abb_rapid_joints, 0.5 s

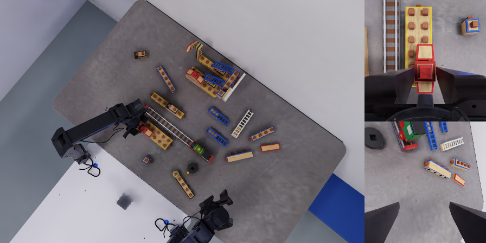R joints -14 53 48 -44 -12 97, 271 -329 182, 65 7 -76, 74 -31 60, 76. L joints -21 97 75 -60 18 -110, 295 138 115, 0 -35 -94, -100 1 0, 31. Camera 296 -116 1526, 10 9 -99, 61 -79 -1
T_ROB_R: MoveAbsJ [-14.4,53.3,47.7,-44.0,-12.0,97.4], vmax, fine, tool0;
T_ROB_R: g_MoveTo 76.1;
T_ROB_L: MoveAbsJ [-21.4,96.8,74.6,-59.8,18.4,-110.4], vmax, fine, tool0;
T_ROB_L: g_MoveTo 31.1;

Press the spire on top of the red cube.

T_ROB_R: g_MoveTo 76.0;
T_ROB_L: MoveAbsJ [-20.9,97.5,73.0,-59.8,17.8,-109.8], vmax, fine, tool0;
T_ROB_L: g_MoveTo 0.0;
